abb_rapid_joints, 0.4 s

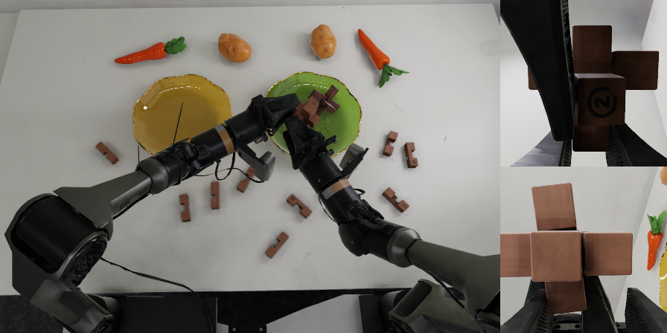R joints 41 82 -23 16 -54 80, 317 -83 232, 88 48 -3, -2 -3 -100, 42. L joints -36 106 -57 36 -49 64, 359 -83 246, 48 -88 0, 0 0 -100, 18. Camera 0 0 850, 37 -1 -93, -2 -100 0
T_ROB_R: MoveAbsJ [40.9,81.6,-22.6,16.0,-53.9,80.2], vmax, fine, tool0;
T_ROB_R: g_MoveTo 41.9;
T_ROB_L: MoveAbsJ [-35.7,105.6,-57.4,35.6,-49.4,64.4], vmax, fine, tool0;
T_ROB_L: g_MoveTo 17.5;

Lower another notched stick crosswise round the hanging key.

T_ROB_R: MoveAbsJ [40.7,80.9,-22.4,15.4,-55.6,80.3], vmax, fine, tool0;
T_ROB_R: g_MoveTo 42.3;
T_ROB_L: MoveAbsJ [-35.6,105.7,-57.1,35.6,-49.6,64.7], vmax, fine, tool0;
T_ROB_L: g_MoveTo 1.9;
